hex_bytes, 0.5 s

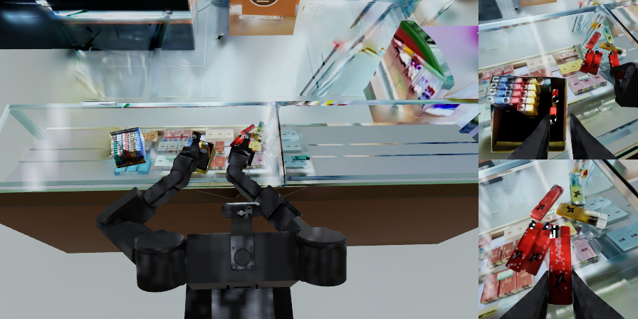R 38 1139 698, 18 66 73, 94 10 -32, 22. L -137 1046 632, 28 64 72, 95 -6 -32, 21. Camera 1181, 1 87 49, 100 -1 0

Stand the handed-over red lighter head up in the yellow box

8697A56EFC74962781E1D8BC98E82768B6876A1C8C
